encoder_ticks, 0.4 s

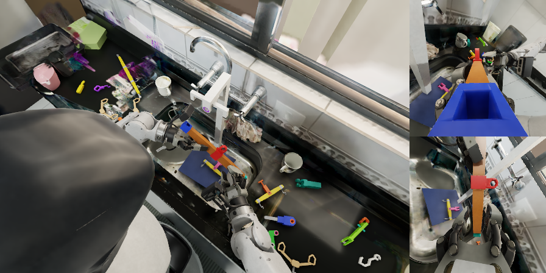R joints -6 -21 -24 -123 -68 18 -5, 406 -76 143, 61 77 -18, 64 -34 69, 39. L joints 76 -64 -75 -108 17 -27 -43, 418 37 181, 38 -92 -9, -78 -37 51, 20. Camera 149 -174 931, 35 28 -89, 62 -78 0
1983,1811,1779,653,1272,2248,1993,39,2909,1321,1194,815,2239,1739,1559,20

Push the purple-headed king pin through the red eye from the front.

1985,1840,1774,639,1264,2240,1983,39,2909,1320,1193,815,2239,1739,1559,10
